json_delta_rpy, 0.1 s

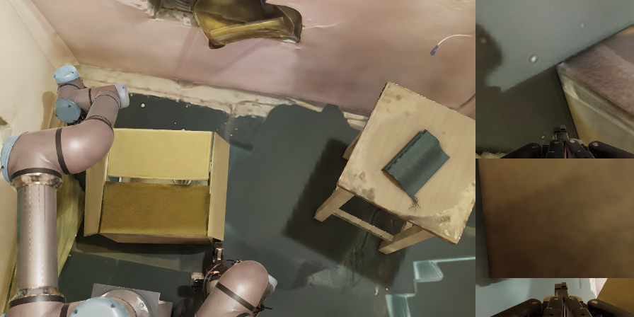R 270 135 -507, 85 17 -50, 52 -8 85, 0. L 543 590 -499, -49 -25 -84, -23 -89 40, 1. Camera 96 40 1369, 24 3 -97, 14 -99 0

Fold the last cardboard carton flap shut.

{"right": {"position": {"x": 0.9, "y": -7.4, "z": 10.3}, "rotation": {"roll": -0.7, "pitch": -0.1, "yaw": 0.0}}, "left": {"position": {"x": 0.0, "y": 6.0, "z": 9.7}, "rotation": {"roll": 1.3, "pitch": 1.6, "yaw": 1.2}, "grip": 0.00}}
